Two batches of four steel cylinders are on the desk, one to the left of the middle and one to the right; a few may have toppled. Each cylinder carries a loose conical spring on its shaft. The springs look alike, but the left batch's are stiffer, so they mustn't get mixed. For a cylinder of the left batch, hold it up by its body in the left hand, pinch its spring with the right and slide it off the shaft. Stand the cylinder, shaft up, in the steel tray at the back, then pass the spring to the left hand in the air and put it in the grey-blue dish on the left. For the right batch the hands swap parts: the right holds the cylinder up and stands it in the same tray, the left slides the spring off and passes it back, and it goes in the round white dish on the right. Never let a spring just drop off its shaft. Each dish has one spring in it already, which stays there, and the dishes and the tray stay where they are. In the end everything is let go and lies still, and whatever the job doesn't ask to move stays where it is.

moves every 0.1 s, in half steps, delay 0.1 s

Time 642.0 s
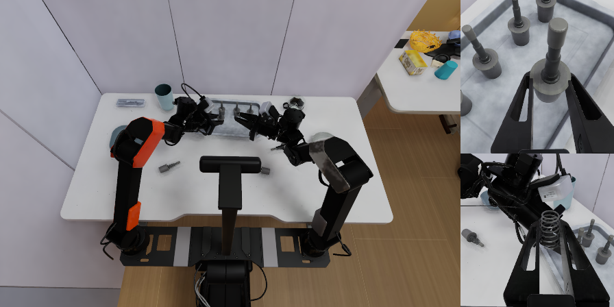C560 R508660380410500543543500590017 L496699407576544548553501415025

R506504497 L497564520497492503490
R500506500 L501550513
R496508501501502501490 L501538507
R491510503501504501490 L500522506497498500517
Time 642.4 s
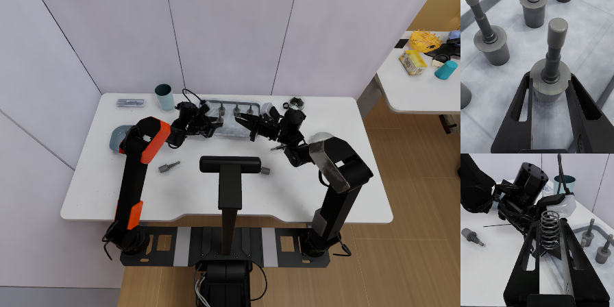C560 R509660380410499544544499590017 L496708410574545550556500417025

R487514501 L499510504500498500517
R484516501500504500490 L490490498500500500512
R483518503500506500490 L482480490
R480520500 L473454484496494504500
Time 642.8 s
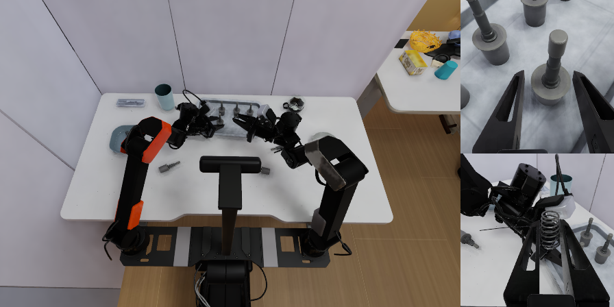C560 R506663381412499547547499588017 L496706409575544550556500417041

R479520501500504500490 L465436481491488508500
R483516503 L469434486494488508500
R482516501500504500490 L479424490497488508500
R483516503 L485420487493486510500
